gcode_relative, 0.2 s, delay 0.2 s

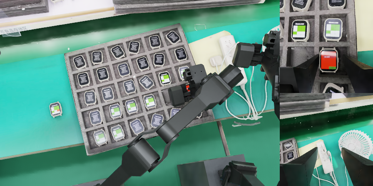R 341 -337 272, 72 -24 -65, -30 -95 1, 43. L 318 -160 45, 40 11 -91, 10 -99 -7, 46. Camera 80 58 1012, 25 -4 -97, -17 -98 0

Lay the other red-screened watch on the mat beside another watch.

T1 G91 G1 X0.0 Y0.0 Z0.0 A0.0 B0.0 C0.0 S44.4
T2 G91 G1 X1.5 Y-2.9 Z1.1 A0.0 B0.0 C0.0 S45.1
